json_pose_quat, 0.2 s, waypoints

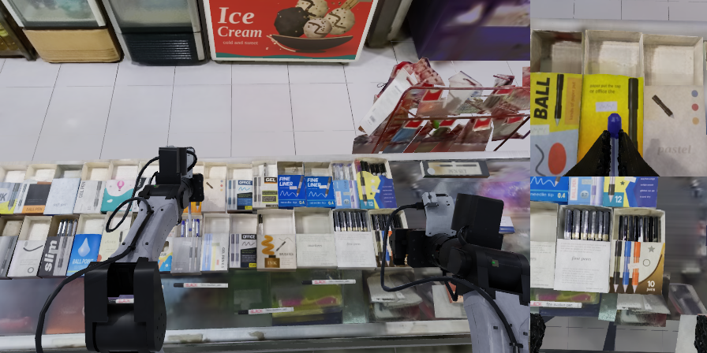R 272 -271 225, 47 2 -88, 0 -100 -2, 94. L 484 219 89, 56 0 -83, 0 -100 0, 8. Camera 40 48 934, 48 -3 -88, -4 -100 1
{"right": {"position": [0.272, -0.271, 0.225], "rotation": [0.011, -0.970, 0.002, -0.245], "gripper": 0.094}, "left": {"position": [0.484, 0.219, 0.089], "rotation": [0.000, -0.956, -0.002, -0.295], "gripper": 0.008}}

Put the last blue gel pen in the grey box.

{"right": {"rotation": [0.011, -0.970, 0.002, -0.244]}, "left": {"position": [0.472, 0.220, 0.072], "rotation": [0.003, -0.966, -0.004, -0.260], "gripper": 0.000}}
